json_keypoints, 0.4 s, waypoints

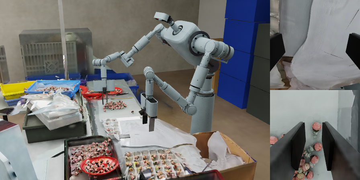R 577 -155 72, 5 22 -97, 98 -21 0, 23. L 456 407 134, 1 -1 -100, 1 -100 1, 88. Camera 999 1680 857, -32 -88 -34, -94 34 0
{"right": {"points": [570.5, -182.1, 188.4, 555.6, -150.8, 71.5, 597.5, -159.7, 71.6]}, "left": {"points": [454.5, 408.7, 254.0, 456.4, 353.5, 134.6, 455.3, 461.3, 133.4]}}

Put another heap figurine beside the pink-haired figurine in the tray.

{"right": {"points": [577.1, -184.1, 134.5, 562.5, -139.4, 22.1, 604.7, -145.0, 22.4]}, "left": {"points": [454.7, 408.5, 254.0, 456.7, 353.4, 134.6, 455.5, 461.0, 133.4]}}
